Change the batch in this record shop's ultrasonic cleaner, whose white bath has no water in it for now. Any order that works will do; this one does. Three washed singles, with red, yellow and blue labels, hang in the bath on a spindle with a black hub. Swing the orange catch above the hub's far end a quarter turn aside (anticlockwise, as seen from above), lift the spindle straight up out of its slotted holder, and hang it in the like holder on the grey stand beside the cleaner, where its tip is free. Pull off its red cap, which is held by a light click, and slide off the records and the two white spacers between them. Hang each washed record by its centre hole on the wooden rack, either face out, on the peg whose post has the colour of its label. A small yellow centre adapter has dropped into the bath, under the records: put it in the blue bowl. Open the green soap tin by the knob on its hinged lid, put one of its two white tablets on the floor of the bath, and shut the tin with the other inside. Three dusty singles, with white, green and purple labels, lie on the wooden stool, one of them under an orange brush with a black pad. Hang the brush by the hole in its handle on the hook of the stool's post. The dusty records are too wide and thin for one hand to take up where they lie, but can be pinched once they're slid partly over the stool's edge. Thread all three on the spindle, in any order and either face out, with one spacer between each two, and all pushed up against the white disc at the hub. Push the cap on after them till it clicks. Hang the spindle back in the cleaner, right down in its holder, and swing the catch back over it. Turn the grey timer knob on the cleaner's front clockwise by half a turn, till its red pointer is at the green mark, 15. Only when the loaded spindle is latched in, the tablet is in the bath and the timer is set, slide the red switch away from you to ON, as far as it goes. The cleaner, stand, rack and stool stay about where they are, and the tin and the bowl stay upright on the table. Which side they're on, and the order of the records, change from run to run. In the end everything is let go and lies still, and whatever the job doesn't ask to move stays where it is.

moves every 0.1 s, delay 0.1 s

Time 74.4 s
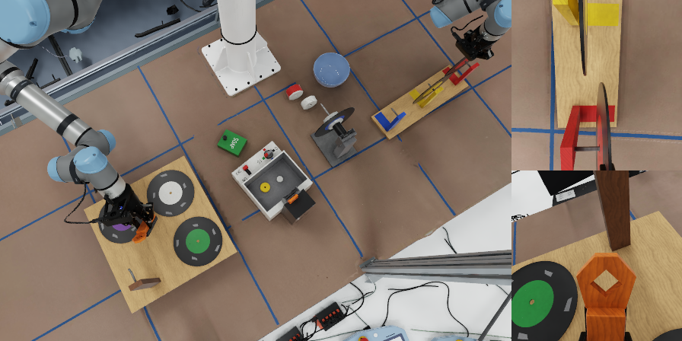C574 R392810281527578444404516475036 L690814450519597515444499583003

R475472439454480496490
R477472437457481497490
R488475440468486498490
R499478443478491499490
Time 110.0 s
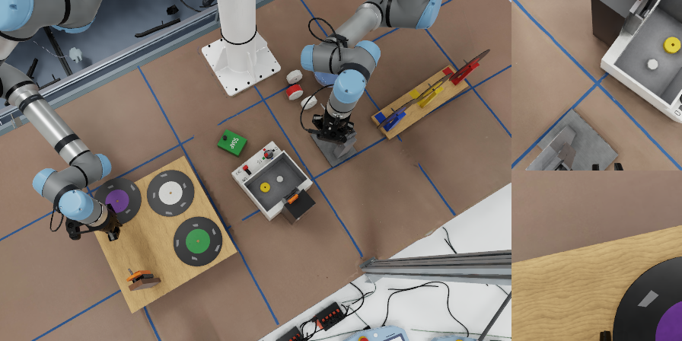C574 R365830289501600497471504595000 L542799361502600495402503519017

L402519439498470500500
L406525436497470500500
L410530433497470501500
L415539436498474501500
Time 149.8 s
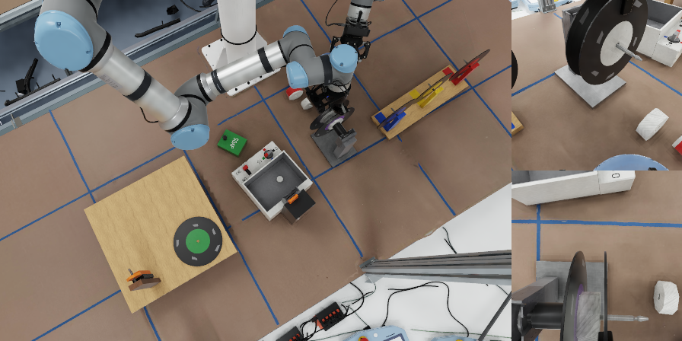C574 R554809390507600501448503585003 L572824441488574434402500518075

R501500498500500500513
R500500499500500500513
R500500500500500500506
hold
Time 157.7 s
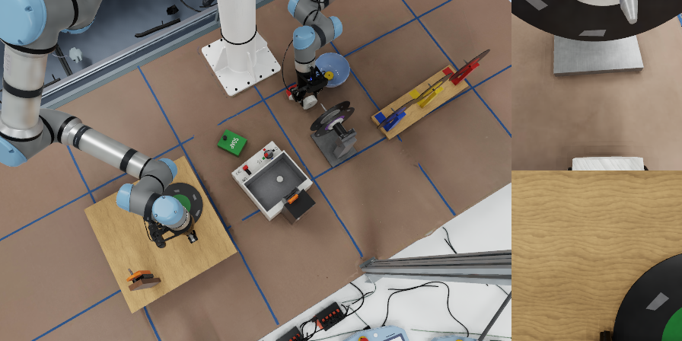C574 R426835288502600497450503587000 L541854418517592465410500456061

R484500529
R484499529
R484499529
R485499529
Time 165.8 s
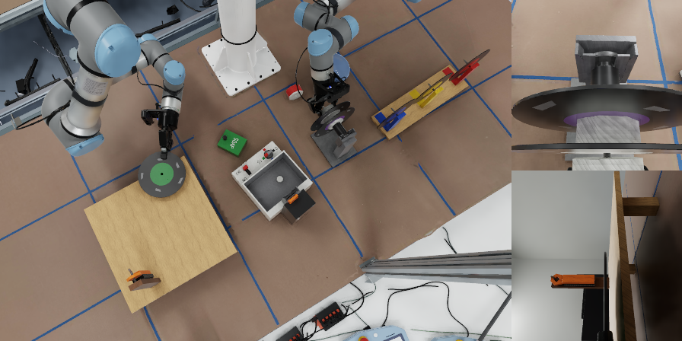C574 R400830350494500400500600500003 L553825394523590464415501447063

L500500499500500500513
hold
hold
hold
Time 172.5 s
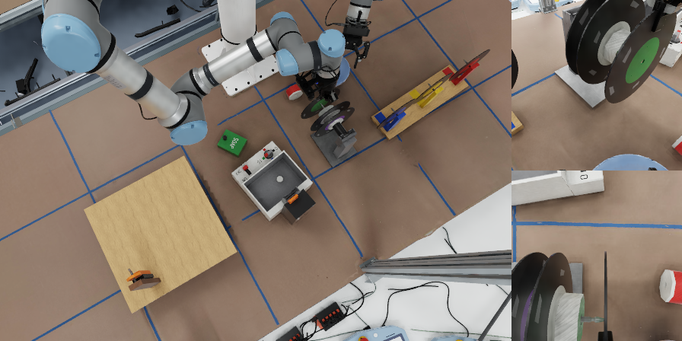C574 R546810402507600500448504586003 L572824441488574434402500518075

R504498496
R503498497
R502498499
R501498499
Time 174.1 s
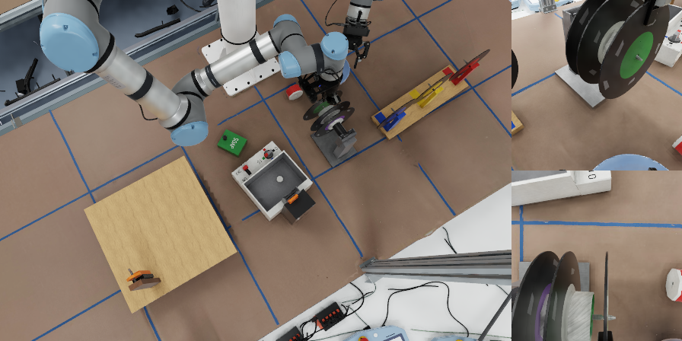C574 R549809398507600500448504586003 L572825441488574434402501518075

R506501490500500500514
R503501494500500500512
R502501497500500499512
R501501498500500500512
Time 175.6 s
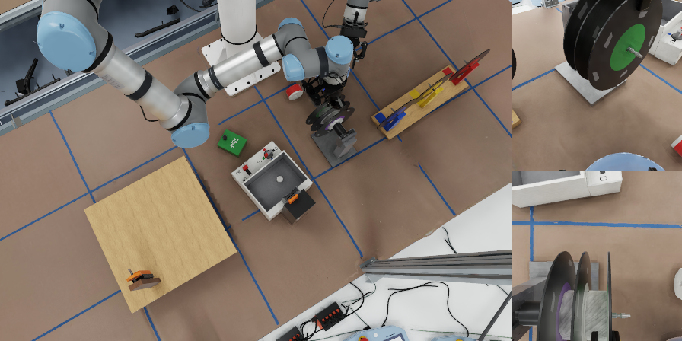C574 R550803395508600500448504585016 L566827441493577437401500511075

R499463473494464486500 L403527496518467503500
R502489465493454482500 L399528497519465503500
R502505462492449481500 L402526497518466502500
R503511462491449480500 L407524497517468502500
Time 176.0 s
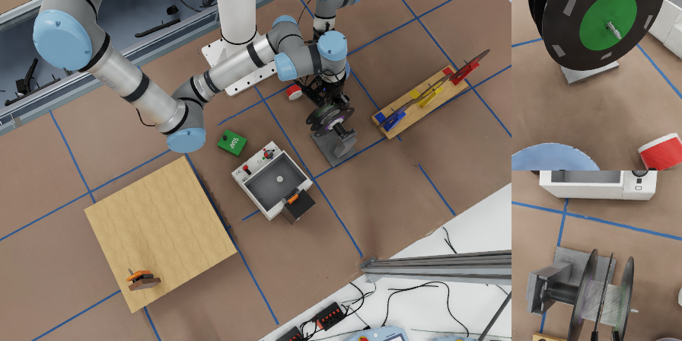C574 R551795388520598500426515565016 L543835440506586450401498483075

R502511463491449481500 L423519498514474501500
R502509463491450481500 L439515499512479501500
R502508464492451481500 L459509499508486501500
R502508463492451481500 L475505500505492501500
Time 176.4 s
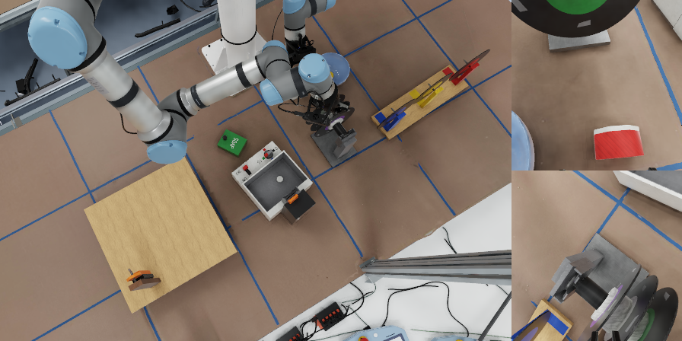C574 R552797380534594505409532528016 L525840439515591462407500463075

R503513465492451481500 L486502500503495500500
R505517467492451481500 L493501500
R512531478492453482511 L496500500
R518544488492455482511 L497500500
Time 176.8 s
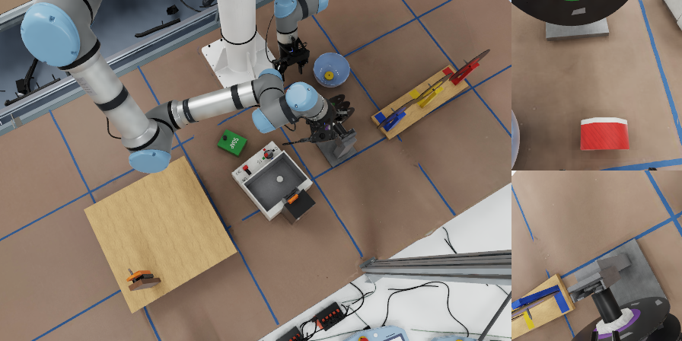C574 R554800372545588516412547488016 L522840439516592465409501459075

R521550499493463485527
R521551506495470488527
R516538507496480492527
R511526508498488496523
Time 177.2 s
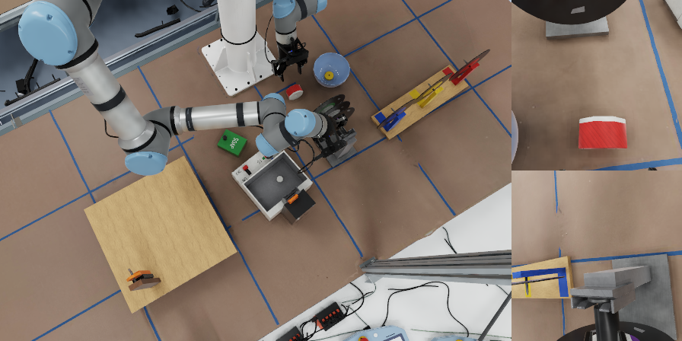C574 R559811371549584525426555461037 L522840439517592466409501459075

R506515506499493498513
R503508504500497499507
R501504503
R500502502
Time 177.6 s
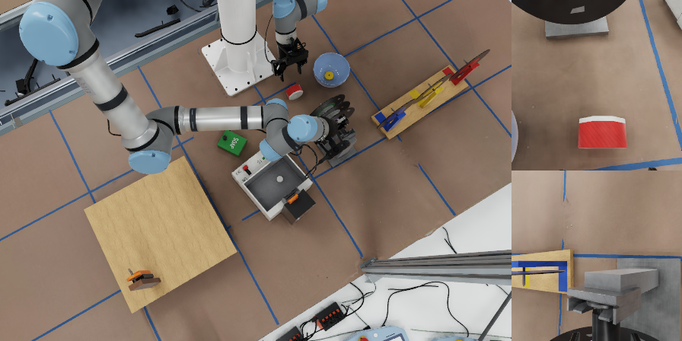C574 R560815372549583527429556456049 L522840439516592465409501459075

R500501502
hold
hold
hold
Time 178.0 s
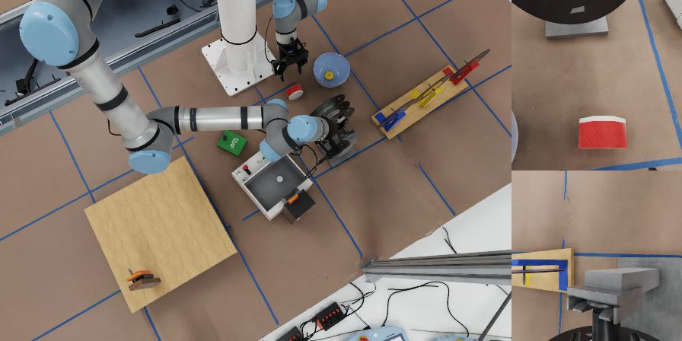C574 R560815373549583528430556456049 L522840439516592465409501459075

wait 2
L505510489499500500500
L509521479
L512532474
L513540472
L510540477
L508538482
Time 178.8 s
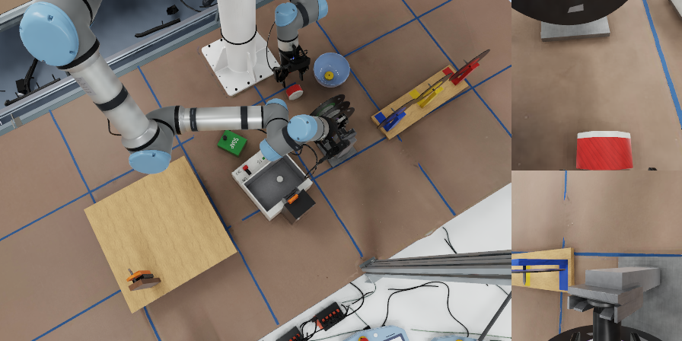C574 R560815373549583528430556456049 L525848433516592465409500459075

L505528488
L503518493
L502510496500501500460
L501505498500501500460
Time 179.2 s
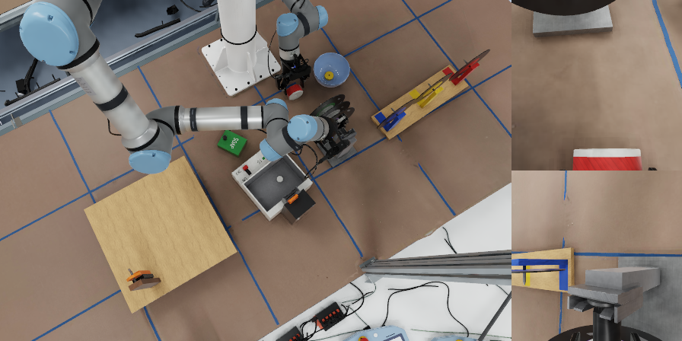C574 R560815373549583528430556456049 L526854431516592465409500459075

L500501499500501500460
L500499500
L500498501500500500460
L500498501500500500460
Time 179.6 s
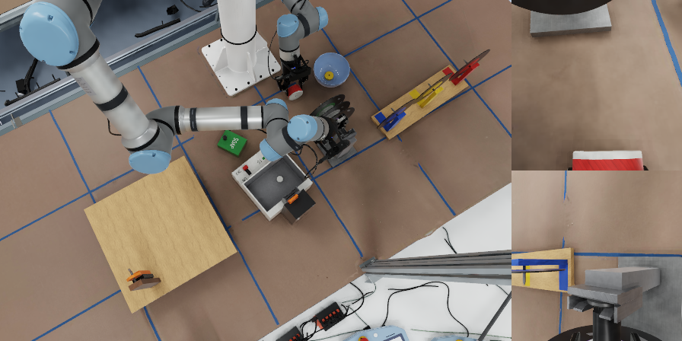C574 R560815373549583528430556456049 L526855430516592464408500460061

L500498501500500500460
L500498501500500500460
L500498500
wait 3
L502476498
L504454496
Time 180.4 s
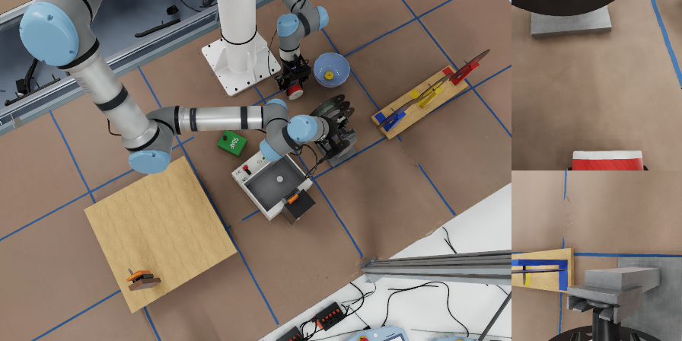C574 R560815373549583528430556456049 L526854430516592464408500460061

L516433483499496500490
L528419471499492500490
L543426454499489499490
L555436441498486499490
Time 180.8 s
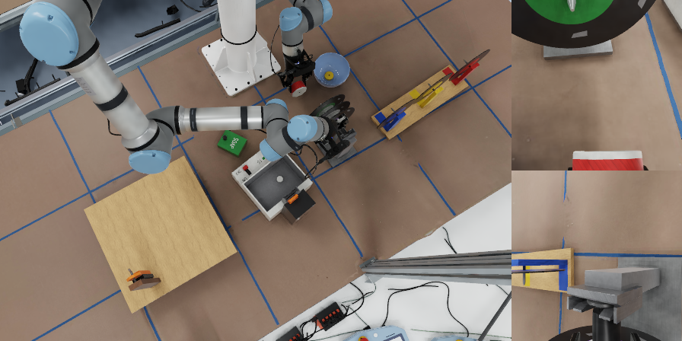C574 R560815373549583528430556456049 L530838426518592464410500456061

L550454445499489499490
L541467453499492500490
L526480468499495500490
L514488479
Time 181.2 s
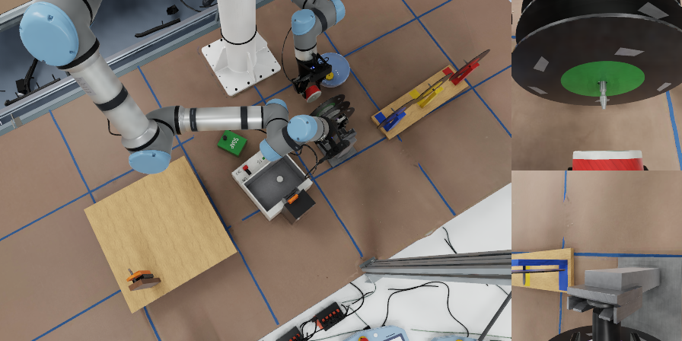C574 R560815373549583528430556456049 L542827413521591465414500449061

L507495488
L503498494
L502500497
L501501498
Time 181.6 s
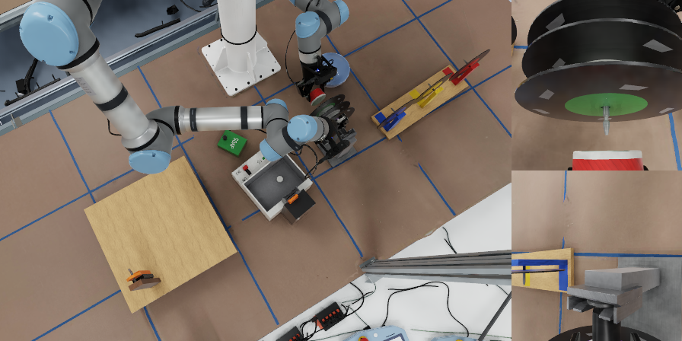C574 R560815373549583528430556456049 L543825411522591465415500448061

hold
hold
hold
hold
hold
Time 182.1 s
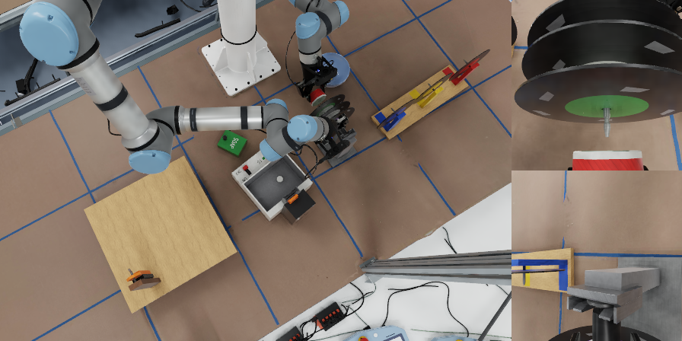C574 R560815373549583528430556456049 L543826410522591465415500447061

hold
L501498497
L503497493
L503498493
L503498495
L504499493
L505499492
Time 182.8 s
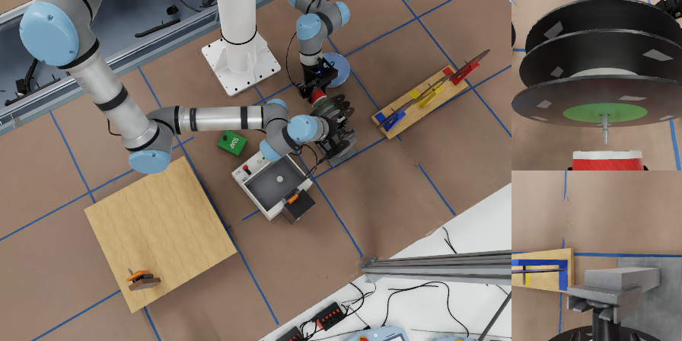C574 R560815373549583528430556456049 L544825409522591465415500447061

L506499491
L506499491
L505500493
L504500495
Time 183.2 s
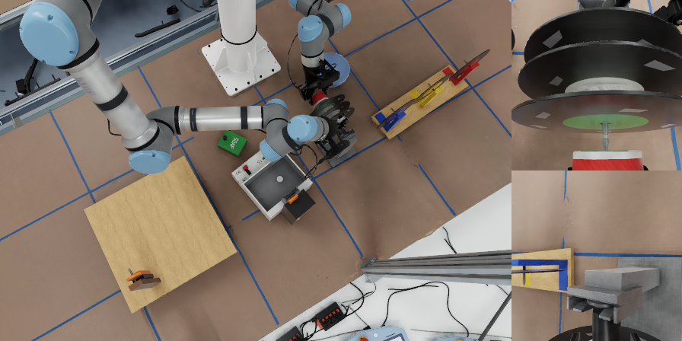C574 R560815373549583528430556456049 L545825407522591465415500447061

L502500497
hold
hold
hold
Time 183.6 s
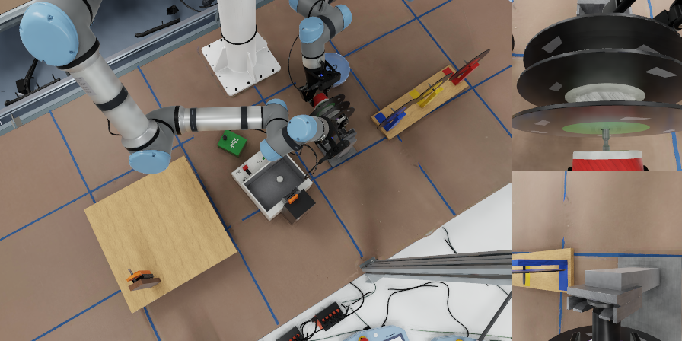C574 R560815373549583528430556456049 L546825406522591465415500447061

hold
L503500496
L505500492
L507500490
L507500489
L507499489
L506499490
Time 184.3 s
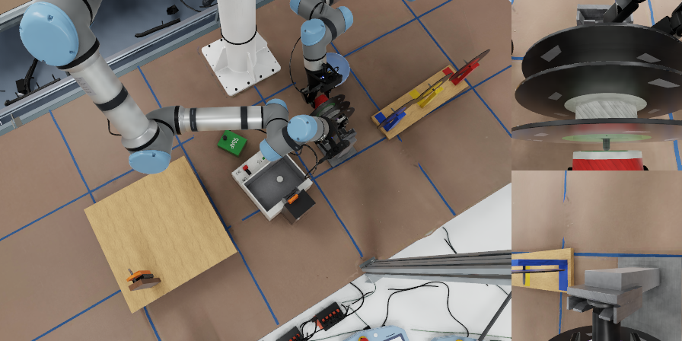C574 R560815373549583528430556456049 L548825403522591465415500447061

L505499492
L504500494
L502500496
L501500497
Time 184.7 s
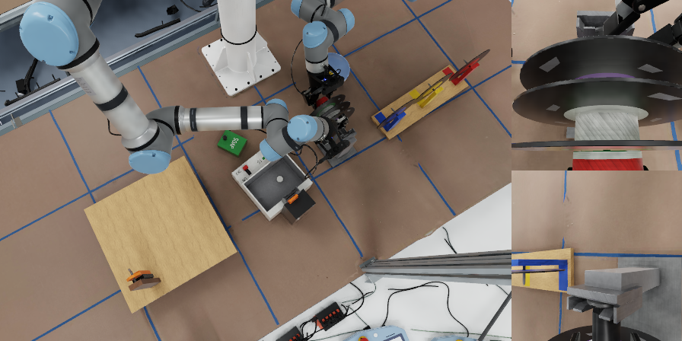C574 R560815373549583528430556456049 L549825402522591465415500447061

hold
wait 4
R507512504
R513524507
R517531510
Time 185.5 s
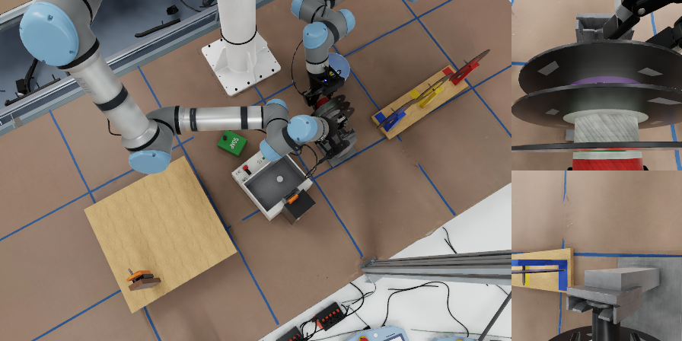C574 R561816373549583528430556456049 L549825401522591465415500447061

R519533512
R515525510
R510517507
R506509505
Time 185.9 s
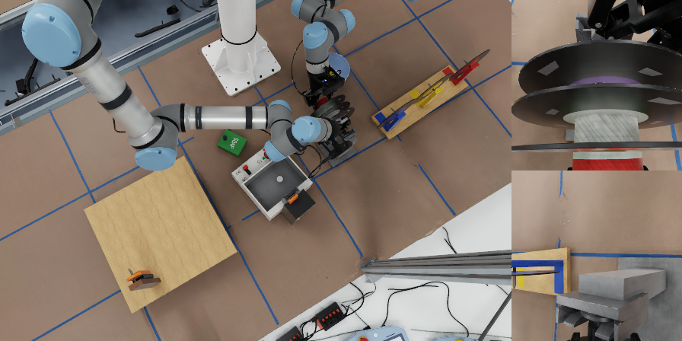C574 R565824375549583528430556456049 L549825401522591465415500447061

R503505503
R502502502500499500460
R501500501500499500460
R500499500500499500460
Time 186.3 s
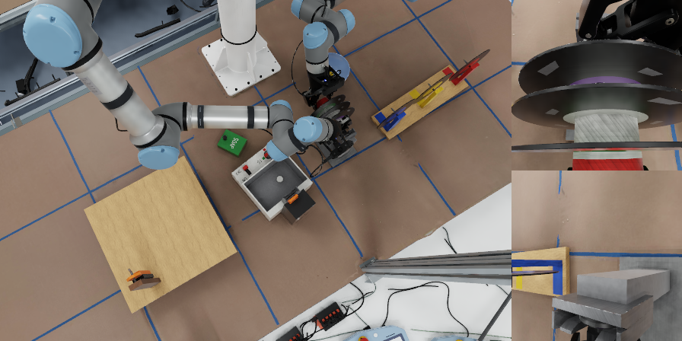C574 R566825376549583528430556456049 L549825401522591465415500447061

R499498500
R499498500500500500462
R499498499500500500466
R499498499500500500466
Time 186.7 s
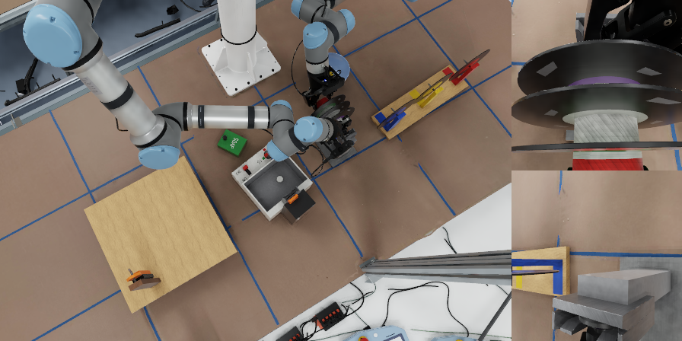C574 R566825376549583528430556456033 L549825401522591465415500447061

R499498499500500500466
R499498499
R499498499
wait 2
R500490499499501499490 L502493500500501500490
R500482498 L504486500499501499490
R500473498 L504476500
R500467498 L504469499
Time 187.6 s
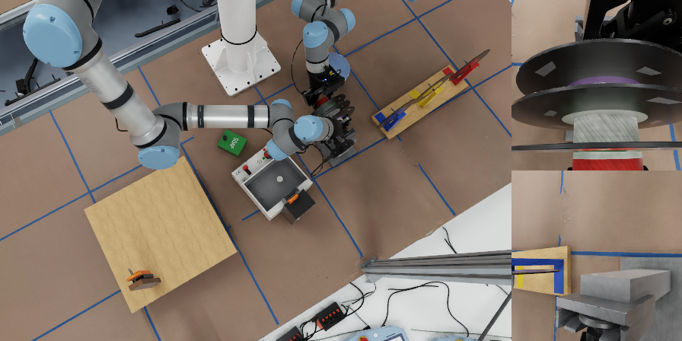C574 R566823376549583527430556456033 L549823401522591465415500448061

R500462498 L503464499
R499460498 L501460499
R495458494501501501490 L497456495502500501490
R491456491503500502490 L492453491504500502490
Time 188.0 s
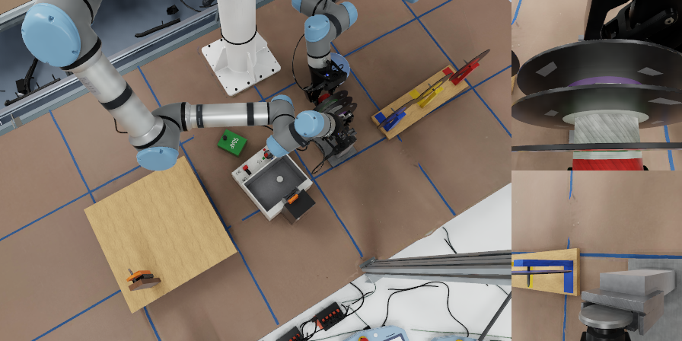C574 R566814376549583527430556456033 L549814401522591464414501448061

R479466479503499502490 L479463478503499502490
R469476467503498502490 L468474466503498502490
R460488459502497501490 L459487458501497501490
R456497454501497500490 L455497453500496500490
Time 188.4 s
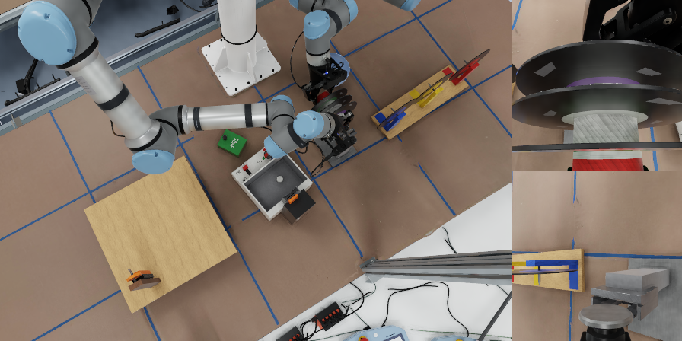C574 R561807371547583530430556456033 L544806396521592467415500448061

R454500453500497500490 L454500451500496500490
R455500453500497500490 L454501452500496500490
R455500453500497500490 L454501452500496500490
R455500453500497500490 L454500452500497500490
